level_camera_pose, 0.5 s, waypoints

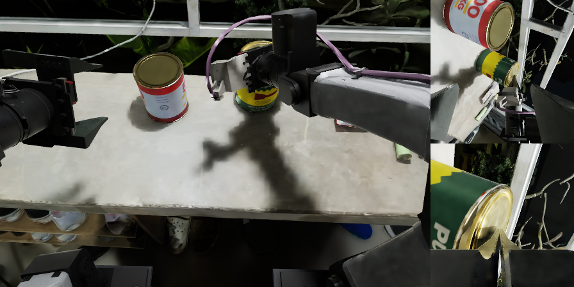R 100 427 472, -34 52 79, -20 -86 48, 0. L -202 345 291, 12 57 82, 8 -82 56, 87. Camera 586, -1 87 50, 100 1 0
R525607368466552579480414548000 L450586323512557582508418556087

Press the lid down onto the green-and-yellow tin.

R526616364467555577480417551000
